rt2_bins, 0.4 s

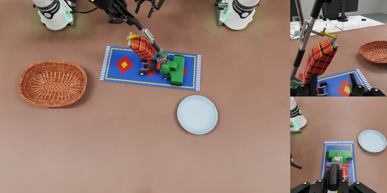R 306 -48 393, 6 64 -76, 100 -10 0, 19. L 169 -5 271, 84 -37 -39, -41 -91 -2, 59. Camera 844 27 1039, -33 -2 -94, -2 100 -2

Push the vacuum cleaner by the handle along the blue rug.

0 133 167 138 96 133 128 254 128 128 128 128 128 128 83
